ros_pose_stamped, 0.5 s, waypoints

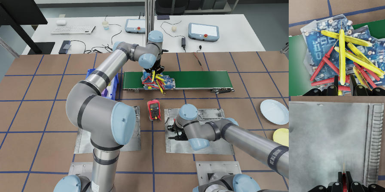R 300 -151 34, 0 0 -100, -1 100 0, 10. L 659 -15 149, 0 0 -100, -17 -99 0, 22. Camera 48 39 930, 50 1 -87, -1 -100 -1
right_pose: {position: {x: 0.2997, y: -0.1512, z: 0.0336}, orientation: {x: -0.003, y: 1.000, z: -0.001, w: 0.001}}
right_gripper: {position: 0.0099}
left_pose: {position: {x: 0.6593, y: -0.0148, z: 0.1489}, orientation: {x: -0.996, y: 0.086, z: 0.002, w: 0.000}}
left_gripper: {position: 0.0221}

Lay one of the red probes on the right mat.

right_pose: {position: {x: 0.2985, y: -0.1518, z: 0.0241}, orientation: {x: -0.010, y: 1.000, z: 0.001, w: 0.001}}
right_gripper: {position: 0.0238}
left_pose: {position: {x: 0.6553, y: -0.0147, z: 0.1149}, orientation: {x: -0.997, y: 0.083, z: 0.001, w: 0.000}}
left_gripper: {position: 0.0219}
